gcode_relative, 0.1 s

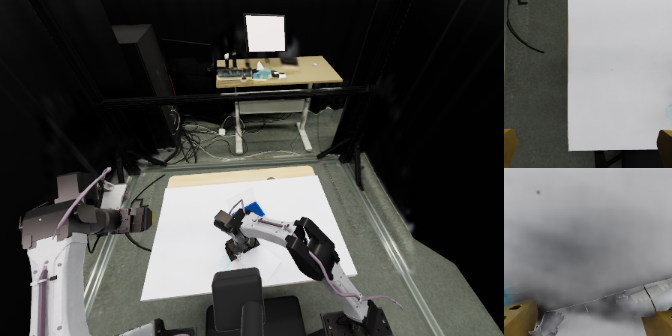R 273 41 13, 0 0 -100, 43 -90 0, 69. L 273 358 321, 47 -1 -88, 0 -100 1, 94. Camera -49 19 865, 67 -5 -74, -9 -100 -2

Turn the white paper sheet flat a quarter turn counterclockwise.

T1 G91 G1 X-2.0 Y-2.2 Z0.0 A0.0 B0.0 C4.1 S68.3
